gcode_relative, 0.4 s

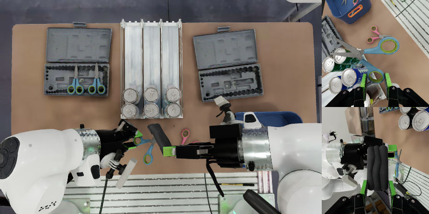R 356 -40 320, -8 87 -49, -9 -49 -86, 43. L 373 64 198, -1 -56 -83, -83 46 -31, 34. Camera 442 1 856, 5 -3 -100, -1 -100 3

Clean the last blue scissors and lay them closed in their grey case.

T1 G91 G1 X-16.9 Y21.1 Z-30.1 A-5.1 B-3.6 C3.0 S2.3
T2 G91 G1 X0.0 Y0.0 Z0.0 A0.0 B0.0 C0.0 S0.4
